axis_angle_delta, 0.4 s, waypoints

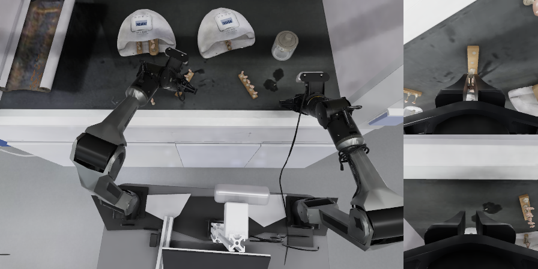R 331 -249 97, 53 3 -85, -6 100 1, 14. L 401 139 56, 40 -21 -89, 44 90 -2, 9. Camera -44 40 852, 31 2 -95, 5 -100 0

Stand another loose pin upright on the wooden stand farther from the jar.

right position: 0.0 0.0 0.0; rotation: -0.94 0.10 -0.32 0.1; gripper: 1.4
left position: 0.7 -0.2 -1.6; rotation: 0.32 -0.95 0.01 1.6; gripper: 0.2
